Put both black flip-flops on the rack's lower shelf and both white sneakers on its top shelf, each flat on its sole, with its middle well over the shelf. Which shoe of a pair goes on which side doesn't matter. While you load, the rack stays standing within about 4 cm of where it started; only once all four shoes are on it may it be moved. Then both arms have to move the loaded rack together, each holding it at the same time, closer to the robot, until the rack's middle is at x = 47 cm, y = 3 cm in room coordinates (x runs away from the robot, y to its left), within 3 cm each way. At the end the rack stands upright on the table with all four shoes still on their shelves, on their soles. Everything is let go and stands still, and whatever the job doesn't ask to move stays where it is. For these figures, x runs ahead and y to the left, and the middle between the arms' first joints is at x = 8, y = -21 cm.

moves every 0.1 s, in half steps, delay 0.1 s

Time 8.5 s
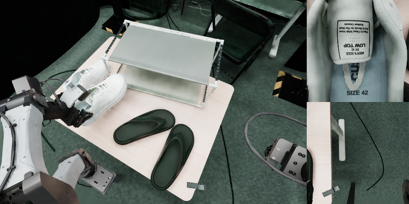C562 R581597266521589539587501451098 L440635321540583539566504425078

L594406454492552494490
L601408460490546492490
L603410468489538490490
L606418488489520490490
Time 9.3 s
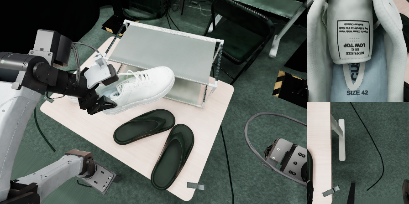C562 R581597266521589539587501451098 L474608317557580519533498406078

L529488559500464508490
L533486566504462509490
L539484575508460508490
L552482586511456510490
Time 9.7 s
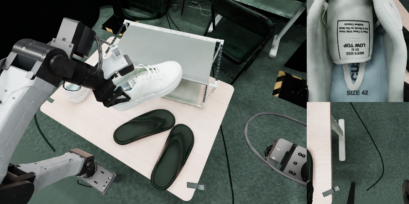C562 R581597266521589539587501451098 L482606322553583520543494410078

L540484577514462507490
L537484582514458507490
L538482585516456506490
L551480597518454506490
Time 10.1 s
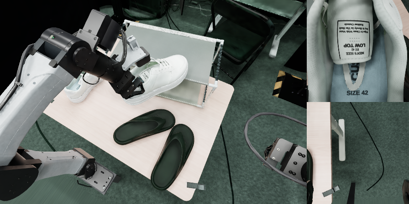C562 R581597266521589539587501451098 L492606329547585523555493417078

L542484584519460503490
L540484585519458503490
L541482589521454503490
L553478596522452505490
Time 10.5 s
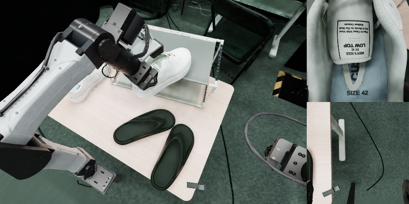C562 R581597266521589539587501451098 L500607336543586527564493423078

L540482585522458505490
L538484585522456505490
L536482588522454505490
L544478594522452505490
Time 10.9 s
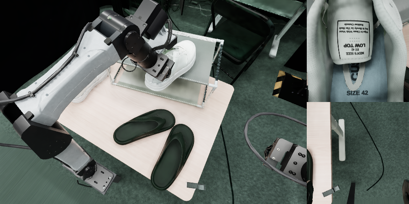C562 R581597266521589539587501451098 L511607344538587532573493432078

L532482581522458505490
L520492571520460507490
L508494564519462510490
L508490566521462509490
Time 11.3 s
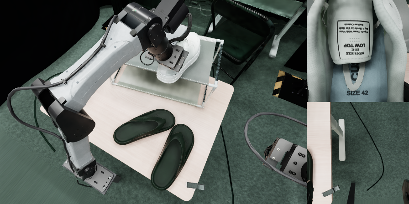C562 R581597266521589539587501451098 L520608352534587537581493442078

L506490565521466509490
L499490556521468509490
L492490549521472509490
L486492545521476509490
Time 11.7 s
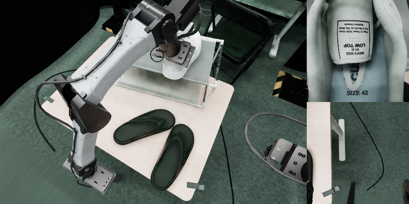C562 R581597266521589539587501451098 L524609356532587538584493447078

L484494543521478509490
L484496545523480511490
L485498549523482509490
L486500551523482509490
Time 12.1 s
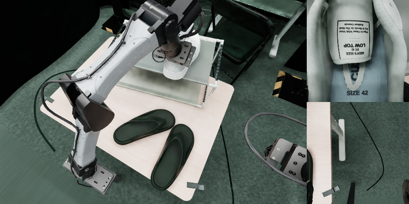C562 R581597266521589539587501451098 L524610356530587538585493449078

L487498548525482508490
L487496547523484509490
L487496547523484509490
L484496545523482509490
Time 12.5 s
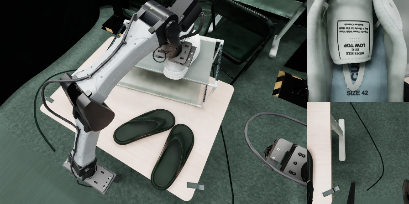C562 R581597266521589539587501451098 L525610356531587538585493449078

L484496545523484509490
L484496545523484509490
L483494541521484509490
L484492535519486510490
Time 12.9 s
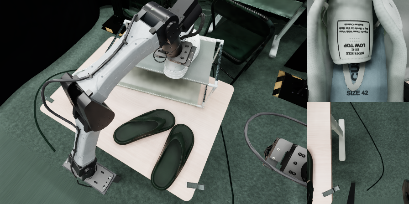C562 R581597266521589539587501451098 L525611358530586541586494450078

L483492529516488508490
L483492523512490507490
L485494514510492506490
L489496507505494505490
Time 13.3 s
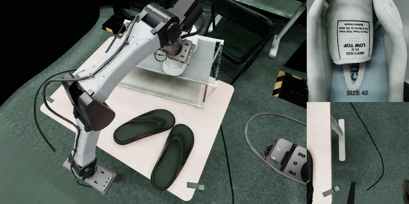C562 R581597266521589539587501451098 L524610362526584547588499453078

L492498502
L494496500
L497496497
L497498497
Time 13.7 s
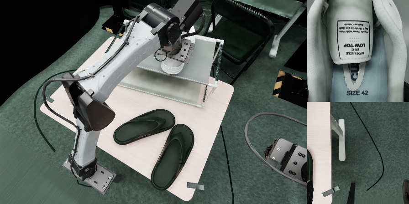C562 R581597266521589539587501451098 L523610363524584549589501455078

L499498496
L499498496
L499498496
L499498496
L500496498
L500496498
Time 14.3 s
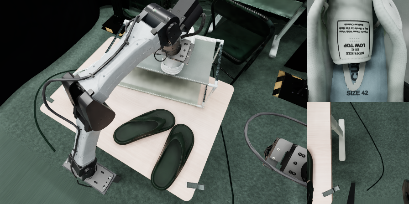C562 R581597266521589539587501451098 L522610362523584549589502455078

L502496500
L502496500
L502496500
hold
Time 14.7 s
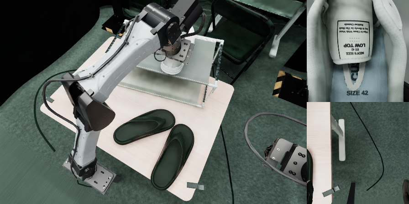C562 R581597266521589539587501451098 L522610362523584549589501455078

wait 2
L502508500
L502518500
L502524500
L500524498
L497508497
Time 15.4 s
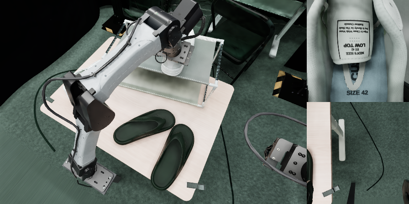C562 R581597266521589539587501451098 L523613363523584549589501455078

L497506495
L497506497500502500520
L497506495500502500520
L497506495500502500519
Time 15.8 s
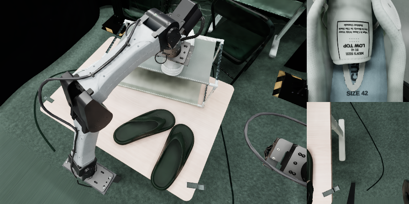C562 R581597266521589539587501451098 L524611364526581552590500456097

L490518486493502506500
L488524484492502508500
L488526486490502509500
L482498469492502508500
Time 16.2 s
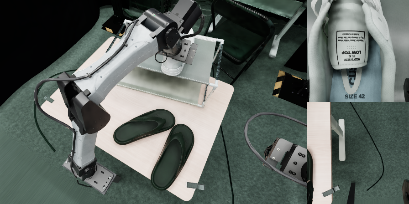C562 R581597266521589539587501451098 L523612364526582552590500456097

L479460456493502506500
L468454436497508503500
L458452422501514498500
L452474423500514500500
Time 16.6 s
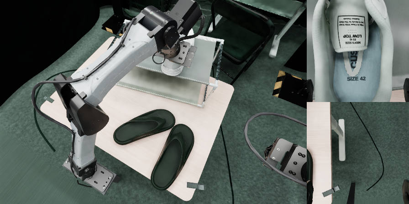C562 R581597266521589539587501451098 L517607354524584549588502453097

L457500436501518498500
L471526450503522495500
L471554450501526498500
L488534468503522495500
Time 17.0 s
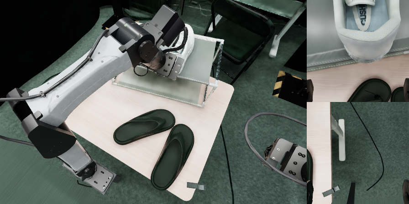C562 R581597266521589539587501451098 L507612342527585546584503446097

L491522473506522490500
L489524474507524488500
L472542462504526491500
L480526476504520493500
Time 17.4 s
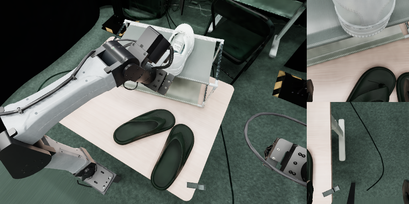C562 R581597266521589539587501451098 L502618336532584544579502439097

L483522480506520490500
L482530478506522490500
L467550465502524493500
L479532474502520493500
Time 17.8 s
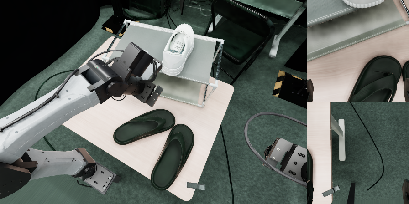C562 R581597266521589539587501451098 L494625330537583543574503432097

L484526475504522493500
L482532476504524491500
L467548465502526493500
L477534473500522494500
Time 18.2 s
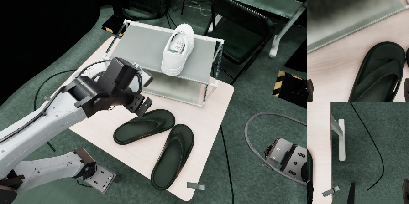C562 R581597266521589539587501451098 L488631325541582541569502428097

L483530471502524493500
L480534470502526493500
L467550459500526494500
L480534468500522494500
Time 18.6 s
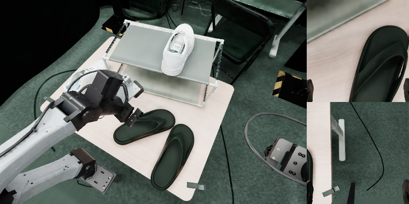C562 R581597266521589539587501451098 L480639319545581539563502422097

L482532467500524494500
L479538464500528494500
L464552455500528494500
L478536462499526494500
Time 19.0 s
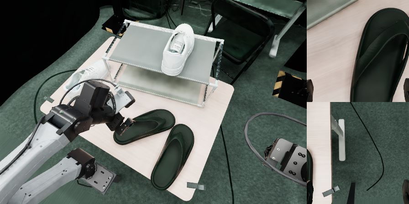C562 R581597266521589539587501451098 L474644315548579537558503419097

L481536457499530494500
L481538455496532493500
L473550449494528493500
L479542448494530493500
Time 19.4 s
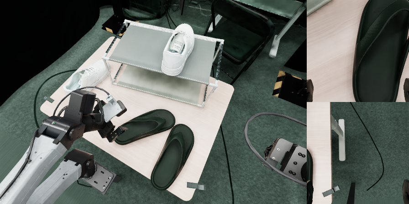C562 R581597266521589539587501451098 L467651311550579535553503415097

L500522459496528493500
L503514464496526491500
L504516466496524491500
L498518466494520491500
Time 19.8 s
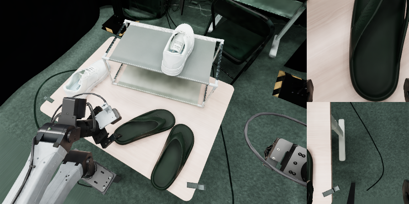C562 R581597266521589539587501451098 L463654307553579532546505411097

L500516467494518491500
L505512470495518489500
L507510471495516489500
L507510471493516489500
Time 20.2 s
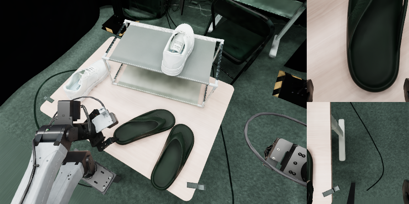C562 R581597266521589539587501451098 L461657305554579531543506410097

L508510473493514489500
L510508475493512487500
L513504478493510487500
L516500482493510487500
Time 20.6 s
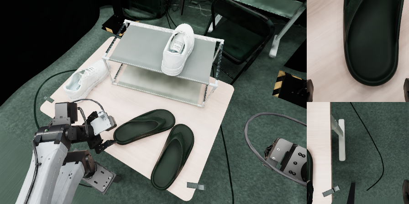C562 R581597266521589539587501451098 L460658303554579529539507408097

L518498483491508488500
L517498485490506486500
L517496485490504486500
L514496488493504489500
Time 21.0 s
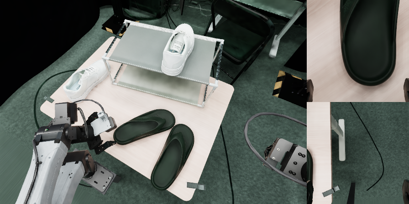C562 R581597266521589539587501451098 L461658302557578526538504407097

L511496493496502493500
L505496497
hold
hold
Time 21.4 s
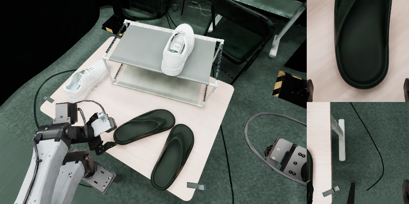C562 R581597266521589539587501451098 L462658301559577525537501407097

hold
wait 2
L509512504502504493500
L518526508507510488500
L529542509509516479500
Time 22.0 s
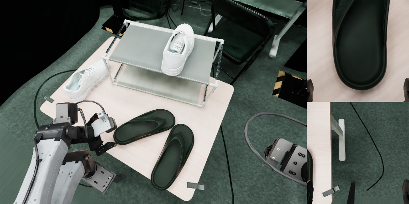C562 R581597266521589539587501451098 L463661300563575522535498406097

L537546516515518476500
L535542524517516479500
L532536529521512486500
L527532534523506492500
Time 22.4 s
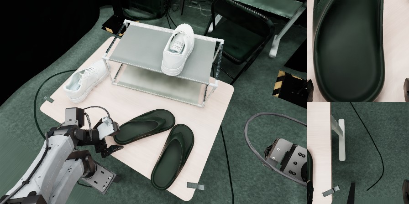C562 R581597266521589539587501451098 L468669300571569517528495404097

L525532533519502495500
L515520529514498497500
L509506527512496497500
L502496526512496499500
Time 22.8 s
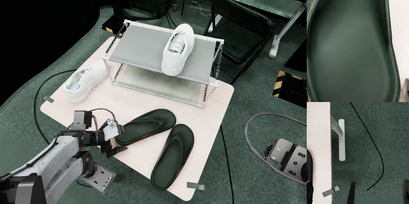C562 R581597266521589539587501451098 L471674301572567518526498404097

L500496516508496500500
L500498508
L501500506
L501500504502500501460
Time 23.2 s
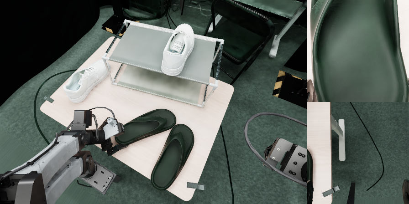C562 R581597266521589539587501451098 L471673303573566521528500404097

L499502502502500501460
L497502503500498502460
L497502503500498502460
L499502502500500502460
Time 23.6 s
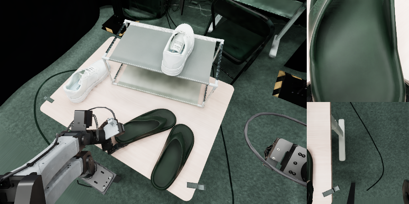C562 R581597266521589539587501451098 L471673303573565521527501404087

L499502502500500502460
L499492502
L499482502
L498468500
L499454502
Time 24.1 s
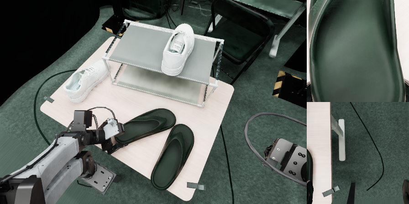C562 R581597266521589539587501451098 L470673303571566522528502404087

L501446504
L504446501
L505464497
L505476495
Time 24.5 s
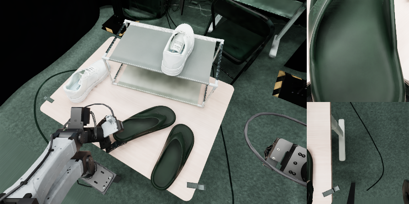C562 R581597266521589539587501451098 L470666303571567523528502404087

L504482499
L505480503
L506480507
L504478509505502495490
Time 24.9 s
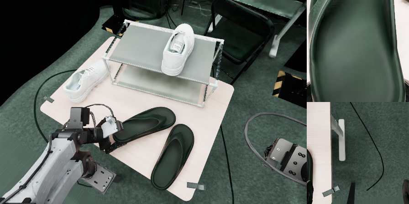C562 R581597266521589539587501451098 L470667303571568521528500404087

L504480507505502497490
L505486503
L506492499
L504496499
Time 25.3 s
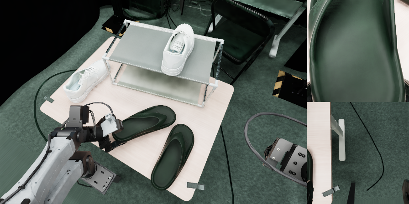C562 R581597266521589539587501451098 L470665303571567522528501404087

L504496499
L504494499
L504496499
hold
hold
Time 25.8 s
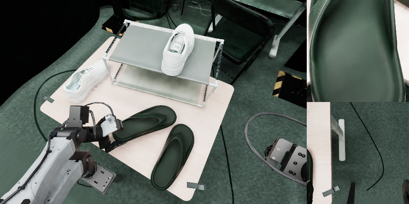C562 R581597266521589539587501451098 L471665303572566521528501404087

hold
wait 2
L514498521501488498490
L527496541501476496490
L537496565503462495490
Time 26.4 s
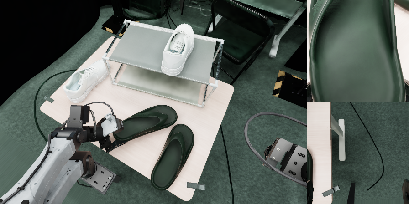C562 R581597266521589539587501451098 L475662305574564523528502404087

L535504584500446498490
L518508582498446500490
L517504595502438501490
L518498607506434500490
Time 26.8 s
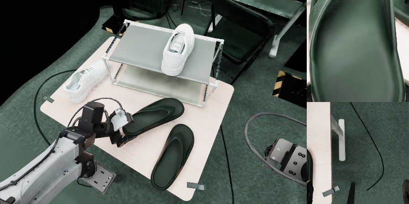C562 R581597266521589539587501451098 L482664312569566530542497410087

L515494595511442501490
L518482607514438499490
L524464622520434497490
L520464613522440499490
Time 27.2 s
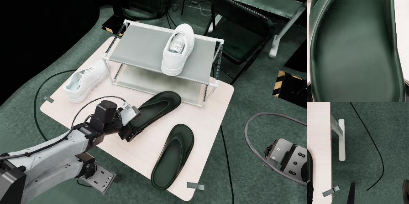C562 R581597266521589539587501451098 L486667320561569539557496418087

L524466612522440497490
L520468614522436497490
L517470603520442497490
L520466606522440497490
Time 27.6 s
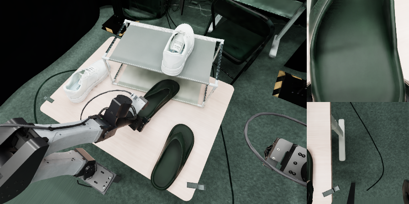C562 R581597266521589539587501451098 L493667331551570549571498430087

L520468604524438496490
L515472595522444497490
L509478586520448497490
L499478579518452498490
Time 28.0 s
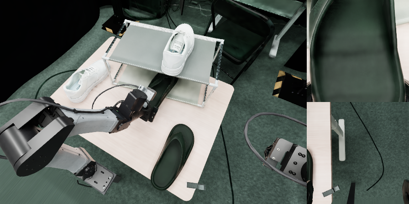C562 R581597266521589539587501451098 L499666342540569560583499445087

L499482572516456500490
L497484563516462500490
L490488552515466502490
L484492543513470503490
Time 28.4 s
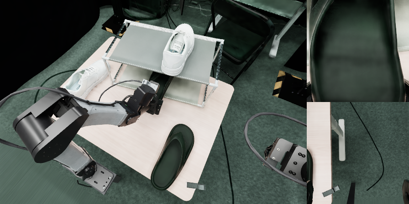C562 R581597266521589539587501451098 L502666348536568564588499452087

L483494541514474505490
L483494539514478505490
L483494539514480505490
L481494540514480505490
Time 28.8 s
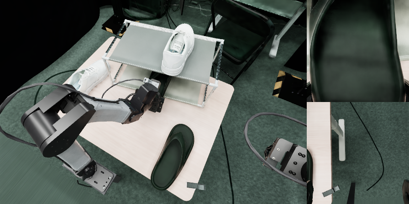C562 R581597266521589539587501451098 L503667350534568565589499455087

L483490537513482503490
L482488533515482502490
L479486530515482502490
L479488530515482502490
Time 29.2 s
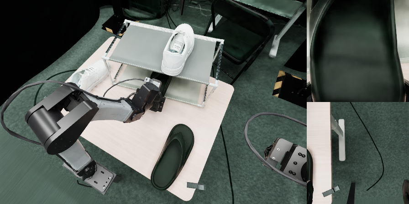C562 R581597266521589539587501451098 L504667351534568565589499455087

L479488530515482502490
L479486530515482502490
L478486528513482503490
L481486523511484503490
L483490516509488504490
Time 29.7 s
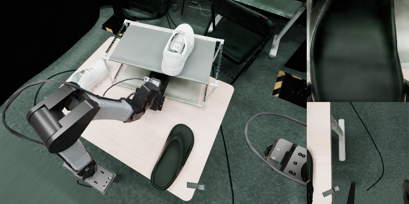C562 R581597266521589539587501451098 L502666354530566569591501459087

L490494511507492502490
L493496506
hold
hold
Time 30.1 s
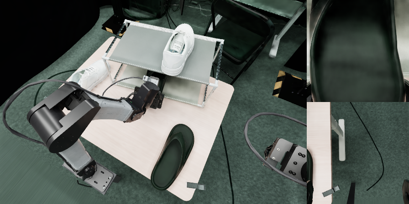C562 R581597266521589539587501451098 L501665355527564572593503462087

L499504496
L501504496
L501502498
L500502498
L499504496
L501502496
L500502498
L500502498
L500504498
L501502498
L500502498
L500502498
L501512496
L501520496
L499526496
L499526496
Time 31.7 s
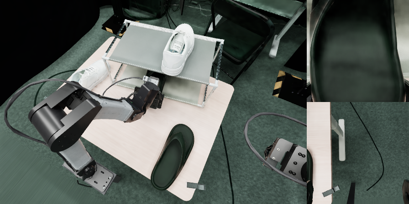C562 R581597266521589539587501451098 L501667355527564572593503462087

L499518494
L499512494
L499508494498502500514
L499508494498502500512
